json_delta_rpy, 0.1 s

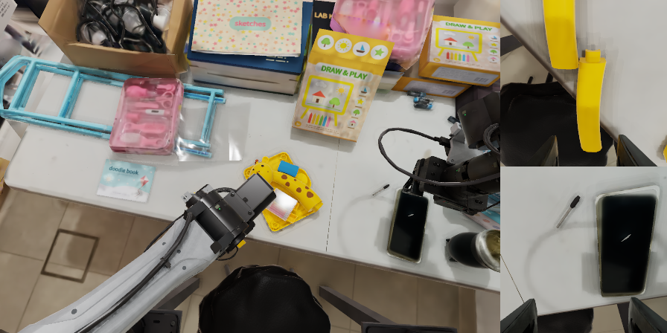R 313 -280 154, 0 0 -100, -32 -95 0, 61. L 220 109 61, 0 2 -100, 69 -73 -1, 40. Camera 198 62 659, 28 1 -96, 6 -100 1

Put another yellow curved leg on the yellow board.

{"left": {"rotation": {"roll": 0.1, "pitch": -0.2, "yaw": 0.0}, "grip": 0.39}}
